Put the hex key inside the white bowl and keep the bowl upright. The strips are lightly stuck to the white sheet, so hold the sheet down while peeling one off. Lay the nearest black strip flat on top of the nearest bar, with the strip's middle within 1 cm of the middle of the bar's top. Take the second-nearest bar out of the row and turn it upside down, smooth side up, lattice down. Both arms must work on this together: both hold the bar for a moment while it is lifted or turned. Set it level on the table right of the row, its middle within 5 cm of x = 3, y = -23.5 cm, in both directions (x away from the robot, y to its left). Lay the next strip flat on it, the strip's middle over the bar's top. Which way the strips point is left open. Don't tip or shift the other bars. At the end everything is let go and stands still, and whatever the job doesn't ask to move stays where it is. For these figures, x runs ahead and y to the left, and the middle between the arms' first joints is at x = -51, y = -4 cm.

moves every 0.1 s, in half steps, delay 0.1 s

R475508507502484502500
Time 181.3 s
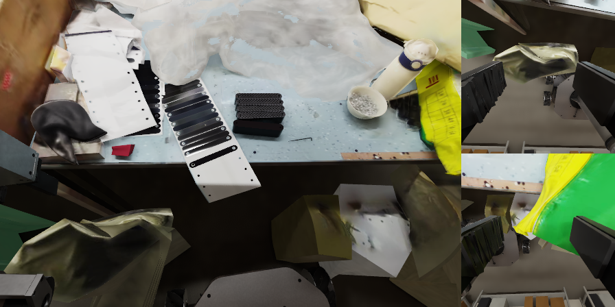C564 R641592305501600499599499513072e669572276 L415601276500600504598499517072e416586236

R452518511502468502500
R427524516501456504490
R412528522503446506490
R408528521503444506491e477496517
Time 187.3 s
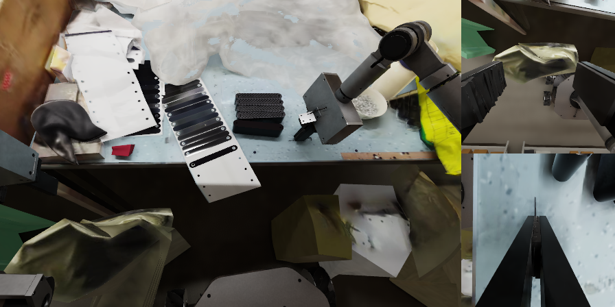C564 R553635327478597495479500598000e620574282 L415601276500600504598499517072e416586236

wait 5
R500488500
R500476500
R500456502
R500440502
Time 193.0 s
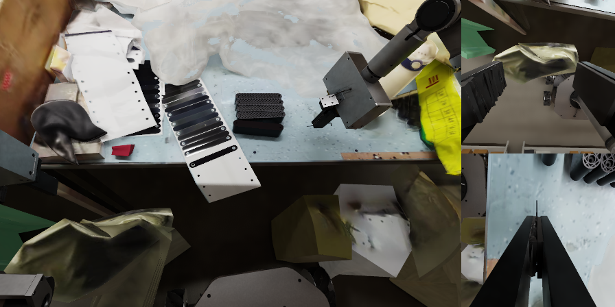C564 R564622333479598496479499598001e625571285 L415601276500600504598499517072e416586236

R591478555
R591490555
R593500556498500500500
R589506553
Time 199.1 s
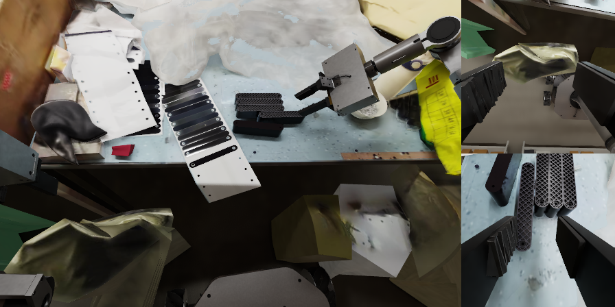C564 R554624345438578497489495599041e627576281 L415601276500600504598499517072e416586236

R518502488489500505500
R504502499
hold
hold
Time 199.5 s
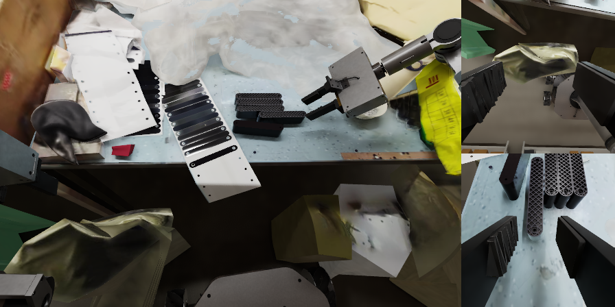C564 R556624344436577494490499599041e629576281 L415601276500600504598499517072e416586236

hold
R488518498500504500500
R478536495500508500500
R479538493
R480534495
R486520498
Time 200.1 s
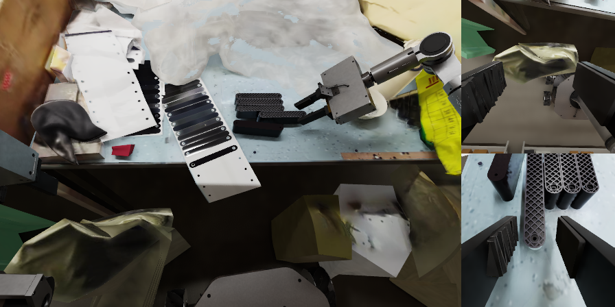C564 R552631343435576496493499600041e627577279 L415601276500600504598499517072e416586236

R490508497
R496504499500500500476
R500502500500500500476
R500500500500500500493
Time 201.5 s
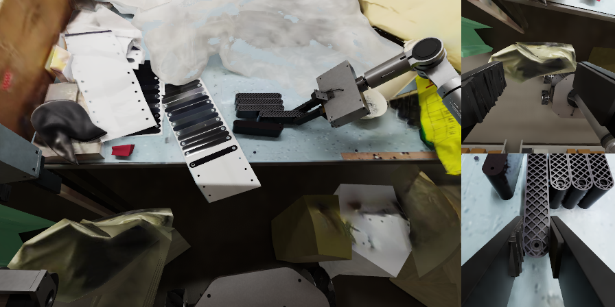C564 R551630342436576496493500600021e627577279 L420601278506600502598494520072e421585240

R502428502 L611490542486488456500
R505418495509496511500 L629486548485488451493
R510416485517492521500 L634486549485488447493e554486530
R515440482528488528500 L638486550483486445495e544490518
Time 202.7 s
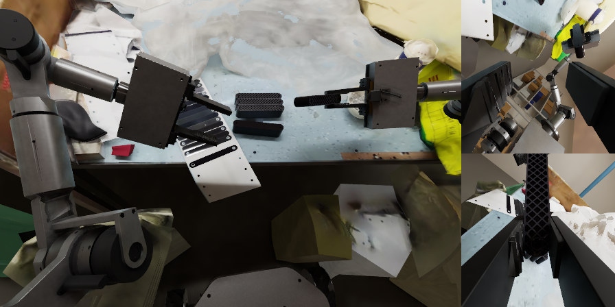C564 R558599332402522503488437576021e638591260 L502593309594533493531425558057e453581249

R507486491515494520500 L631484547483486447494
R505494495509496509500 L610486536484490455500
L591490531487492464500
L583490516493498481500e502488512
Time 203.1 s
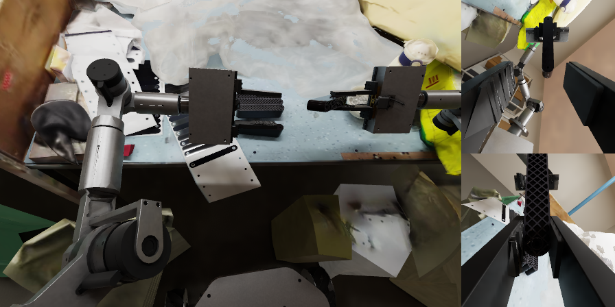C564 R559597330400509500493428569021e638591259 L528591318600497500498427568051e460579249

L574492502e509492505
L565498495
L557494498
L535494499
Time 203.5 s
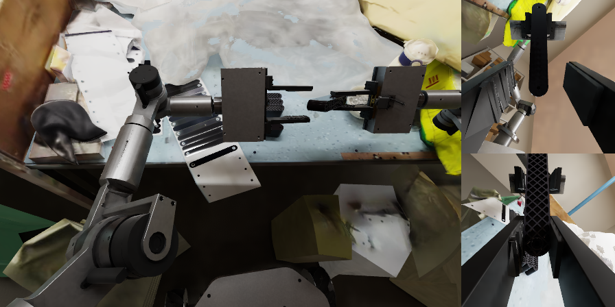C564 R559597330400509500493428569021e638591259 L543589320600491501493429570051e462577251

L514496498
L504500501500500500465
L502500500500500500465
L502500498502500500491
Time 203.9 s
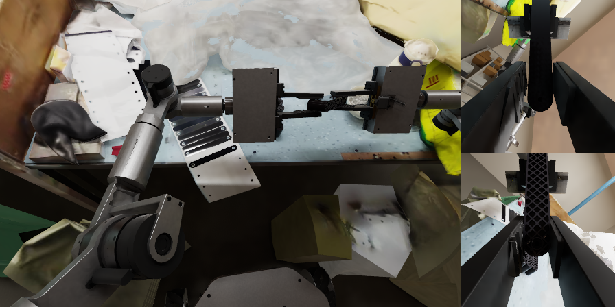C564 R559597330400509500493428569021e638591259 L547588320600491500493428569021e464576251

hold
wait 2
L500500500500500500506
hold
hold
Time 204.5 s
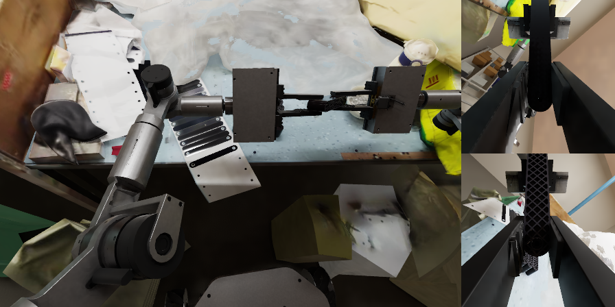C564 R559597330400509500493428569021e638591260 L547588320600491500493428569020e464576251

hold
R500498502506500501500 L500500500508498499500
R500496502514498500500 L500502498516498500500
R499496504520498499500 L498504498520498501500
R499494504522498499500 L500504498522498499500
R500494502518498501500 L501504496516498498500
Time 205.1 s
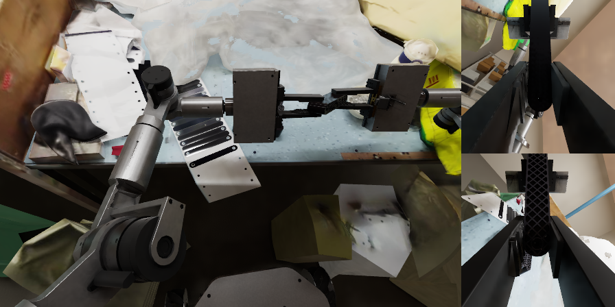C564 R559596331400509500493420559021e638591260 L547589319600491501493420559020e464576251

R500496502512498500500 L500504498512500500500
R500498502506500501522 L500502500506500501500e490502503
R500500502502500500522
R500500500500500500505 L500504498
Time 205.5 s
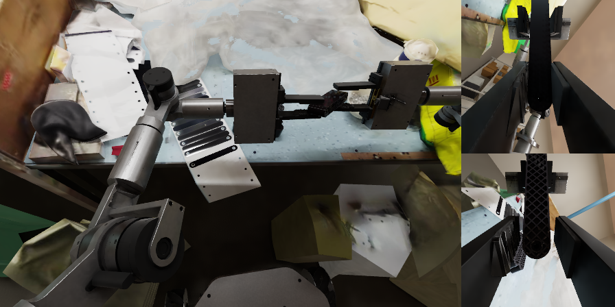C564 R559595331400509500492415553043e639590261 L547590319600492501493415553020e464576251

hold
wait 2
R540498500
R583494498498502500500
R581496481477510495500 L502506500513502510500
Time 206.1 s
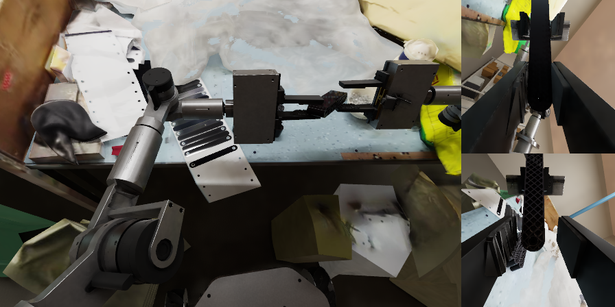C564 R567594331400508500493415553043e642591258 L547590319600492501492415553021e463576251

R562500464457518490500 L506514503527506522500
R541504453455518488500 L509520505538508532500
R523506453453518489500 L509524507543508536500
R519506452453520489495 L509524507545510539500
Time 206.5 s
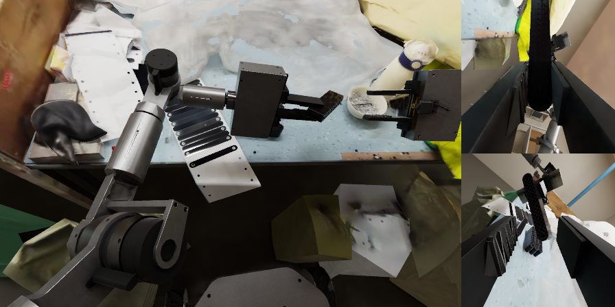C564 R577593322402518509496440580043e649595247 L548594320599514497514405529019e464574253

R517506452453520489495 L511524506545510539500e499490506
R517504452455518490494 L511522508545510537506e498496502
R517504452453518489495 L509528505547510539500
R517502452453520489500 L511526508547510539500
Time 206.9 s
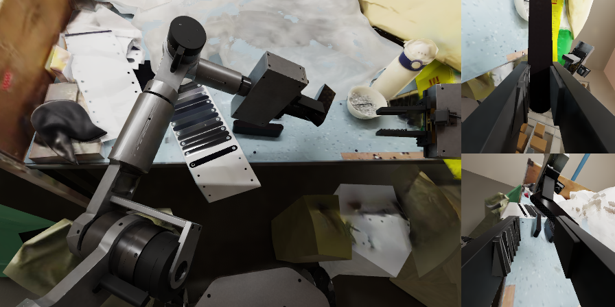C564 R581594312406530514506473596035e652597236 L550599323590543500543410493019e465572254

R517502454455518490500 L513524506545510539500
R513502465467514491495 L509526505545510539506
R507502479479510493500 L507528505545510539500
R504502488490504497500 L509528507545510539500
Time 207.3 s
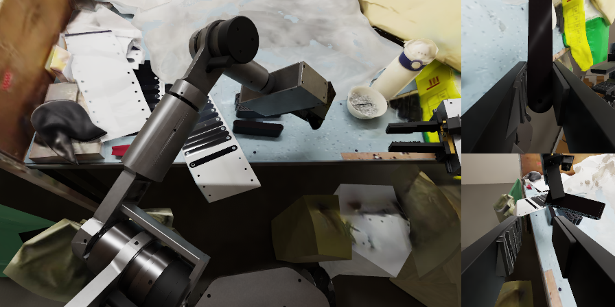C564 R583595305410540515516499599032e654597230 L552604325574566514565434462021e466572252

L509528507545512539500
L509532507545512539500
L509534507545510539500
L511546510547510539500
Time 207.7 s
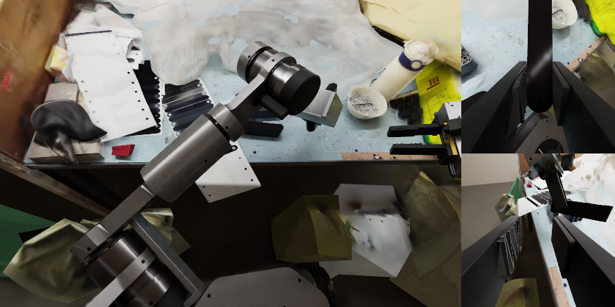C564 R583595304410540515516499599032e654597230 L554609327557576531574468442021e466572251

L512556512545510539500
L513574510527506524500
L510582512509502507500
L501564506
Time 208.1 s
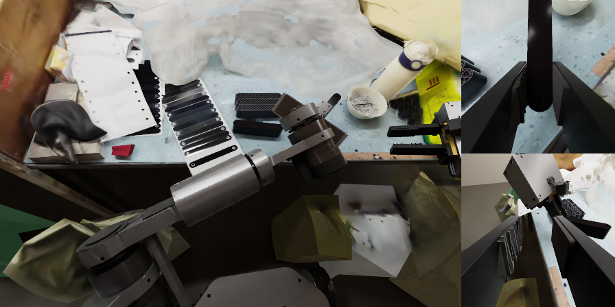C564 R583595304410540515516499599032e654597230 L558624330544576549575500433021e468572250

L498540500
L498524500e492490513
L500512500e489486519
L498504502500502502520
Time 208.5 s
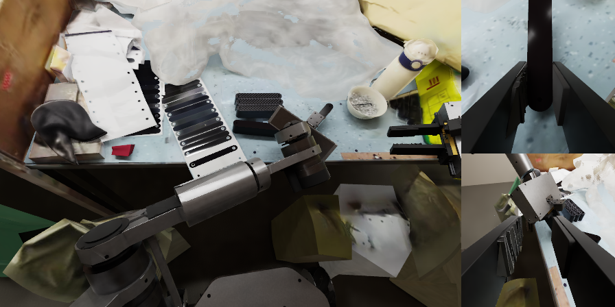C564 R583595304410540515516499599032e654597230 L558630329543576548575500433021e467571250

L498500500500500500520
hold
hold
hold
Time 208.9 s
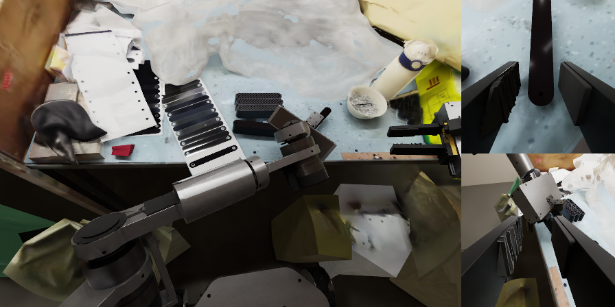C564 R583595304410540515516499599032e654597230 L558631329543576548575499434040e466570252

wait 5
L497464495
L491428491
R470510500500512500500 L458424482500508502500
R439522500500524500500 L427432474498514502500e402494535
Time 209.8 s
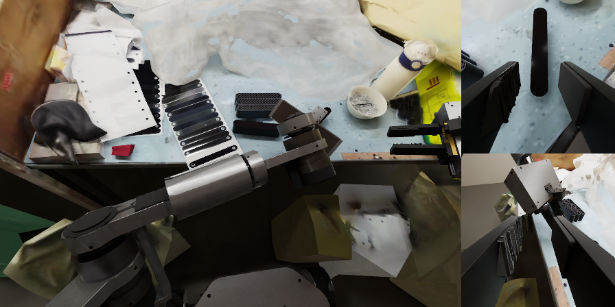C564 R582595305410540517518499598032e652597227 L555621327543577548574500432040e461570254

R406536493498534502495 L403462470498518502500e377500525
R382546491498542502495 L379492473499522506500
R372548488498544502493e408478378 L375500468497522504495
R371546486498544502493e430468395 L369506471495522505495
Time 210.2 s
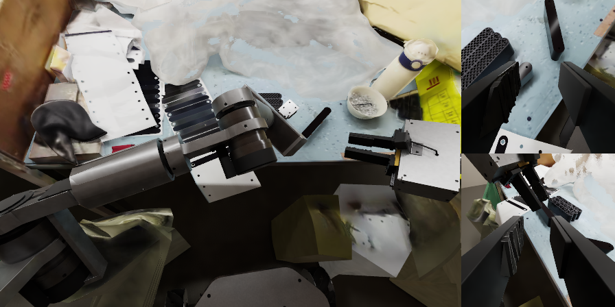C564 R559605306421540546550499586024e634597206 L530614320548579538561502421037e434571256

R371548484498544500493 L373506468495522505494
R369548484498542502493 L373504470497520504495e394500465
R374550492502538500493e476514539 L382534475497516504494e412510451
R369548498504538499493 L396560479498510502495
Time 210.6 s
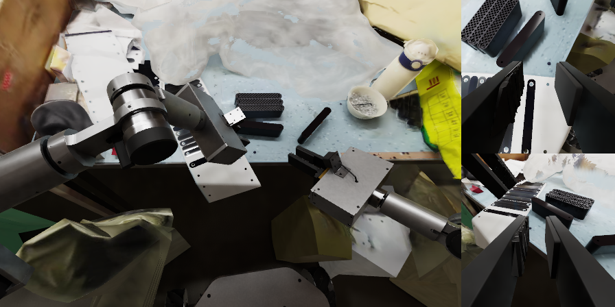C564 R534616303439542567575502566015e624594199 L504617314551581529547502412029e412571250

R365554523504530501494e443524633 L427562488
R361558553510526503495e425516661 L455562492
R386552565514518500495e427504647 L478534495
R410534568514510500495e434492626 L492510497
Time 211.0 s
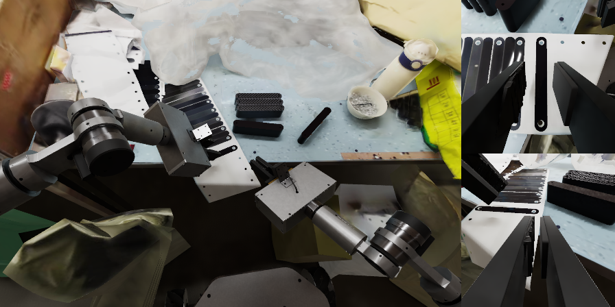C564 R514630308450544575584503554000e617597215 L493629311551582527545501411028e403573242

R454518542510502499500e469492576
R488512510
R500514498
R503514494500500500506e512504526
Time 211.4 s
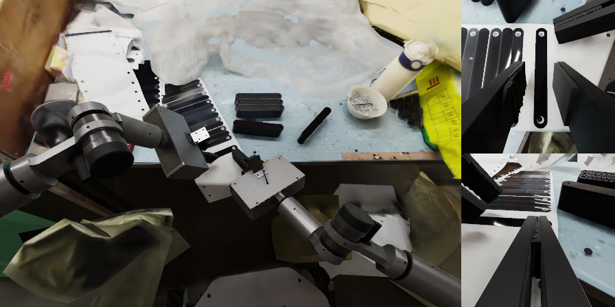C564 R508632313451540577584500554000e612596229 L493629311551582527545501411028e403574242

R501508496e512504526
hold
hold
hold
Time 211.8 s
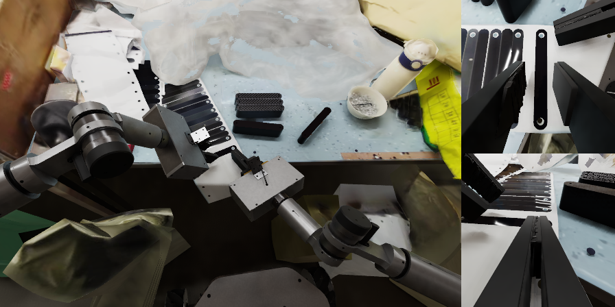C564 R508632313450539577584500554000e613596231 L493629311551582527545501411028e403574242

hold
L496510497
L495522493498502500500
L495526493
L498524498
L500516498
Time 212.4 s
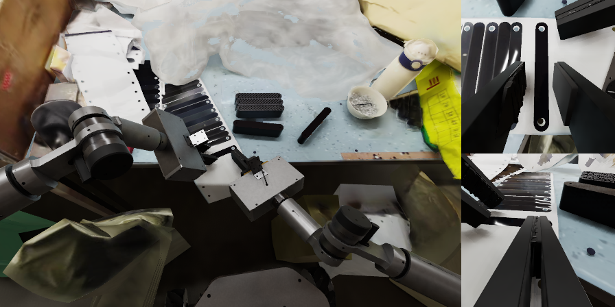C564 R508632313450539577584500554000e613596231 L492633311551582526545501410028e403574241

L500510498
L500504500
hold
hold
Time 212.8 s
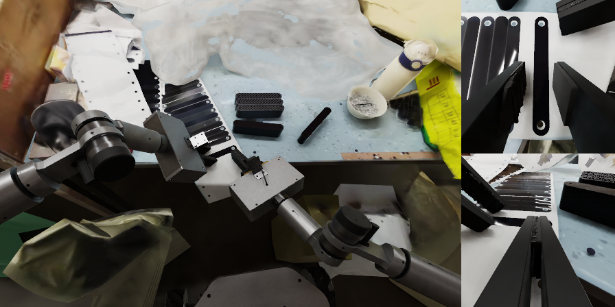C564 R508632313450539577584500554000e613596231 L492634311552581526545500411028e403575240

hold
L500504498502502502493
L500506498504502503493
L500504498502500500477
L500502498500500500478
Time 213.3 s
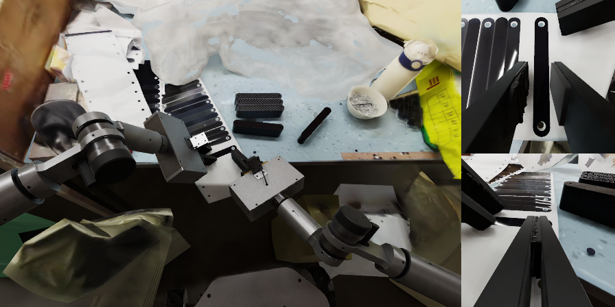C564 R508633313450539577584500554000e613596231 L492634311552581527544502410018e403575240

L500502500500500500487
L500502498498500500487
L500502498498500500487
hold
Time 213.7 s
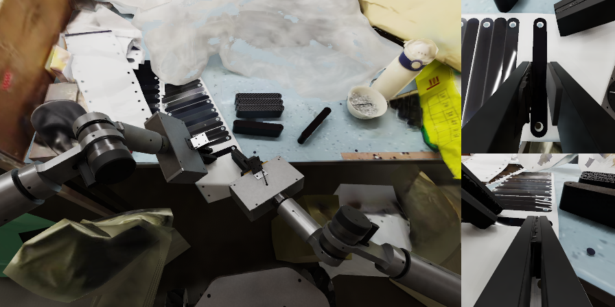C564 R508633313450539577584500554000e613596231 L493634311552581527544502410014e403575240

hold
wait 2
L498488498500500502508
L496476497
L494450497
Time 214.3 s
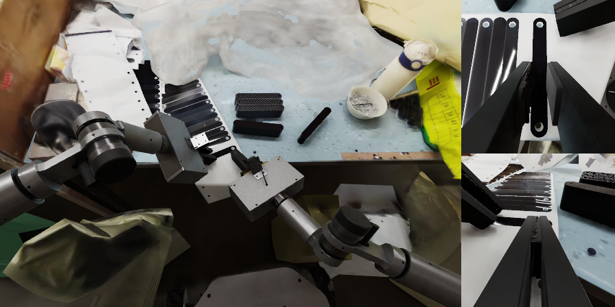C564 R507632313450539577584500554000e613596231 L492632310551582526544502410015e403574241

L492426497
L520428513502512498500
L544440528502522498500
L565466539500536498500
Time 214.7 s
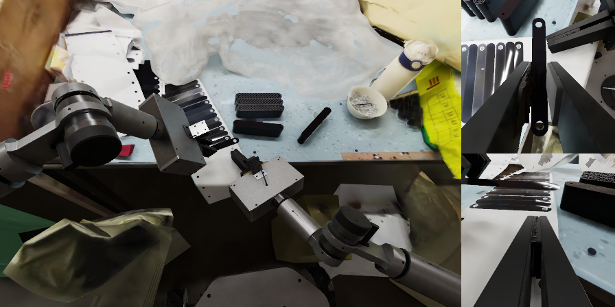C564 R507632313450539577584500554000e613596231 L495618312553582522536502407015e406569248

L580488548501548496500
L586496550501546496500
L586500552500544498500e634458567
L567512538498526498500e611472542
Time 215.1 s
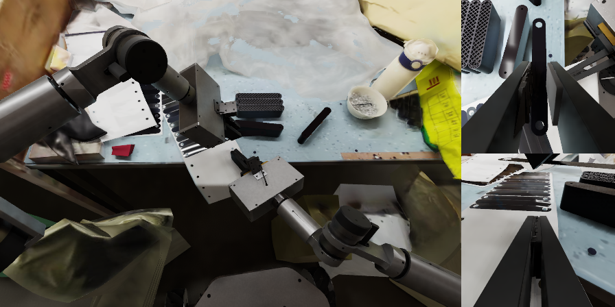C564 R507632313450539577584500554000e613596231 L512619322558582502500502400015e423562262

L553518526498508498500
L525512510
L504502503
hold
